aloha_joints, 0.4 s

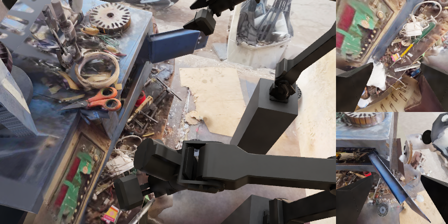R joints -2 70 74 -44 0 -1, 356 -241 276, 77 -3 -64, -2 -100 1, 86. L joints 5 80 68 -40 -1 56, 371 264 182, 60 7 -79, -61 -61 -51, 86. Camera 266 414 792, 12 -51 -85, -97 -24 0
[0.081, 1.404, 1.186, -0.704, -0.018, 0.980, 1.00, -0.026, 1.227, 1.290, -0.759, 0.005, -0.013, 1.00]

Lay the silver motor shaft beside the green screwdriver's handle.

[0.108, 1.479, 1.132, -0.667, -0.030, 1.426, 1.00, -0.026, 1.227, 1.290, -0.759, 0.005, -0.013, 1.00]
